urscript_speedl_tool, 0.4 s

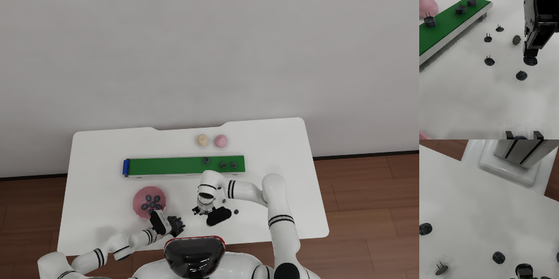R -46 1214 192, -10 99 -8, -88 -13 -45, 1. L -145 1272 147, 53 78 34, 53 0 -85, 31. Camera 1296, -1 92 40, 100 1 0

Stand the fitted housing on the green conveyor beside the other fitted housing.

speedl(in_tool([-0.035, 0.059, -0.009, -0.05, 0.00, -0.24]), a=5) # right
rq_move(255) # right
speedl(in_tool([-0.012, -0.001, 0.003, 0.00, 0.72, -0.01]), a=5) # left
rq_move(130) # left
